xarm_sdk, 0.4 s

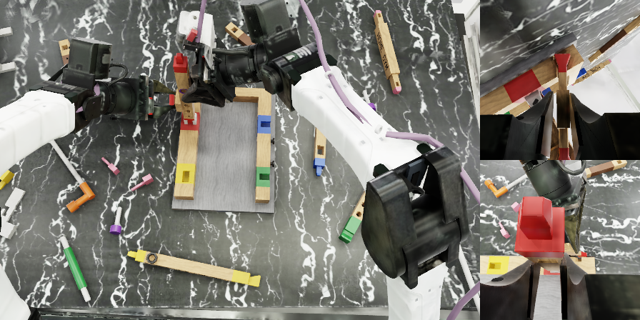R 418 69 164, -1 92 -39, 100 0 -1, 20. L 450 112 67, 43 -50 -75, 87 0 50, 14. Camera 61 -27 803, 34 0 -94, 4 -100 2
right.set_servo_cartesian([417.9, 68.7, 164.3, -178.9, -67.0, 89.2])
right.set_gripper_position(189)
left.set_servo_cartesian([450.2, 112.3, 66.8, 146.3, 25.9, 73.9])
left.set_gripper_position(128)

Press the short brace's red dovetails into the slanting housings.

right.set_servo_cartesian([416.9, 69.0, 161.4, -177.1, -66.4, 87.4])
right.set_gripper_position(68)
left.set_servo_cartesian([448.4, 103.2, 67.7, 146.1, 26.4, 73.3])
left.set_gripper_position(0)
